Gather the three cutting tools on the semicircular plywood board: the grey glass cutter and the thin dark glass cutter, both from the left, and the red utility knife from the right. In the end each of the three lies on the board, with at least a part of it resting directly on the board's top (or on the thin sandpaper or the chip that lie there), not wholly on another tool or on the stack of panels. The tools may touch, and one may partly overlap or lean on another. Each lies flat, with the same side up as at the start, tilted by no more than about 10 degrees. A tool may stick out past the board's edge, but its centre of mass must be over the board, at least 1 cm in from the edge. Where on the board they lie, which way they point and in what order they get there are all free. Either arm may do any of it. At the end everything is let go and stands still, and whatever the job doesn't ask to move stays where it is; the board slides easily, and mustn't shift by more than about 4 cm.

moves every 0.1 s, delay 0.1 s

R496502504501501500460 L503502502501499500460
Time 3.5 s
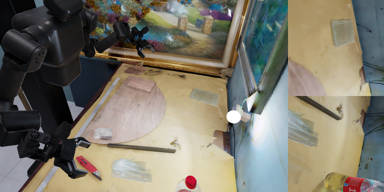C540 R454658346580559510511502401107e349642393 L514659551562559448436499423107e403649561

R491505507501502500460 L507504504501499501460
R488507509501503501460 L509505505501499501460
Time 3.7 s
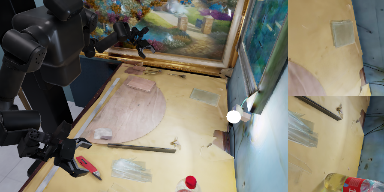C540 R454658347580559510511502401100e348643393 L514659551562559449437500423101e403649561

R488506508502504501479 L509505506501498501463
R493503505501503501492 L506504503501498501477
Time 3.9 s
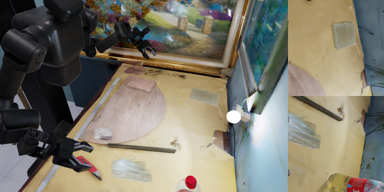C540 R451660349580560509508503400064e346643397 L517660552562560450437500422062e405649562

R493504505501503501500 L506504503501498501487
R491506507501503501500 L508505504502498501500
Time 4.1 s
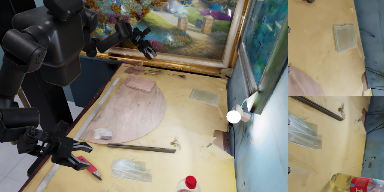C540 R450660350580560508506504400059e345643399 L518661553563561451439500421047e406649562

R488508509502504501500e487496513 L509506505502498501500e506497507
R488507508502504501500e486495512 L509506505502498501500e506497507
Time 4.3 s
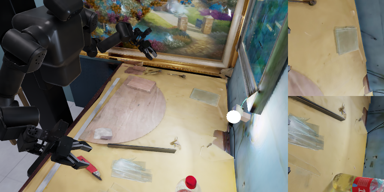C540 R448661351580560507505505400059e345643401 L519662554563561453440500420045e407649562

R490506507502503501500 L506506504
R491506507502504501500 L506506503501498502500
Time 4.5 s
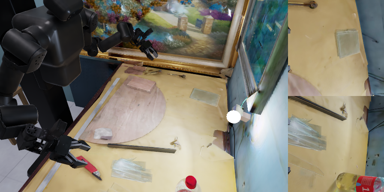C540 R446663353579561505501506400059e342642404 L521663555563562454441501419045e408648564

R490506508502505501500 L508506505502497502500
R489507508502505502500e488494512 L509506505503497501500
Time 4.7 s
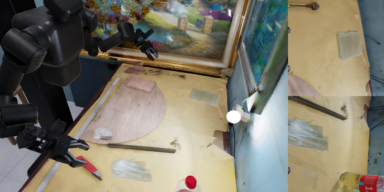C540 R445663354579561504499507400059e341642406 L522664556563563456442501419045e409648564

R489508508501505502500e486492510 L509507505503497501500
R490506507501503502500 L507506503
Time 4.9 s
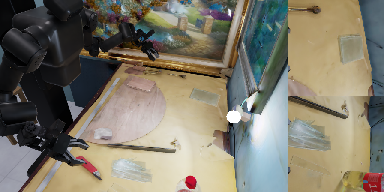C540 R442665356579562501494509401059e339641409 L524665557564565459444503417045e411648564

R491506508502503501500 L507505503502498502500
R490507507501504502500 L507506505502497502500
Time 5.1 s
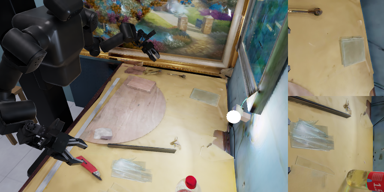C540 R441666357578562500493509401059e337641410 L525666558564566460445503417045e412648564

R489509508501505502500e488492511 L508506504502497502500
R490508509502505502500e486490509 L508508505503497503500
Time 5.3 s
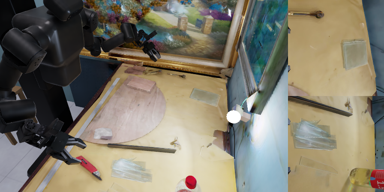C540 R439668359577563498489510401059e335640414 L527668559564567463447504415045e414648565

R491507508502504502500 L507505503502498502500
R491507507501504502500 L507505503502498501500
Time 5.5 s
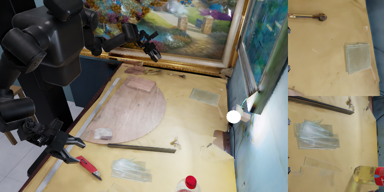C540 R437669360577564496485511402059e333638415 L528669560563569465449504414045e415647565

R490508508501504503500 L507507505503497502500
R489509509502505503500e487489506 L508508505503497503500
